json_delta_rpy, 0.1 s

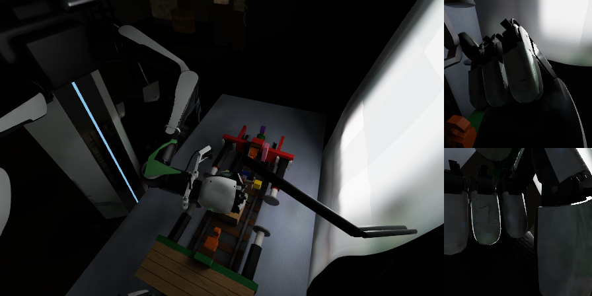R 436 -329 108, -7 100 0, -97 -6 23, 0, tips 39 81 64, 39 56 67, 23 74 8, 39 72 -5, 53 72 -17. L 494 -12 140, 20 33 -92, 98 -1 21, 47, tips 28 -109 74, 30 -36 77, 20 -74 9, 32 -73 -5, 47 -73 -20. Camera 619 -317 679, -32 60 -73, 88 47 0

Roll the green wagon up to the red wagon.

{"left": {"position": {"x": 0.2, "y": 0.6, "z": -0.4}, "grip": 0.00}}
